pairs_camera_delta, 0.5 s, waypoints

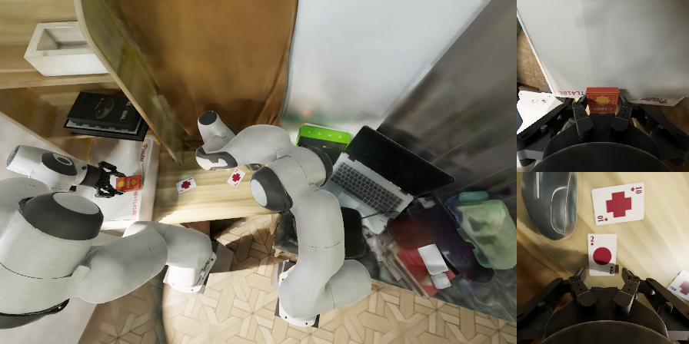R -190 -67 1152, -2 39 92, -60 73 -33, 73. L -546 48 937, 42 28 86, -17 -91 38, 60. Camera 1055, 1 -39 -92

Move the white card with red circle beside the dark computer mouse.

R: position x=+0 y=-3 z=+5 rotation rx=+0.5 ry=+0.8 rz=+0.3 grip=+1 | L: position x=+0 y=+0 z=+0 rotation rx=+0.0 ry=-0.4 rz=+0.1 grip=-28
